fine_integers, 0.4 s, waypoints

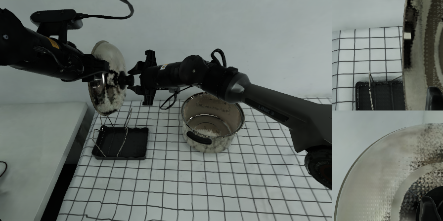R 421 147 290, 49 77 -42, -72 8 -69, 36. L 351 219 367, 69 -11 -71, -13 -99 3, 23. Camera 9 37 595, 69 3 -73, 0 -100 -4
42071,14691,29031,-16128,11925,891,3609,35101,21882,36703,28395,-1651,11563,2314

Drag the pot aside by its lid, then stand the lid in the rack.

42450,14293,28752,-16114,12030,747,0,34918,22448,36971,28561,-1591,11559,1522
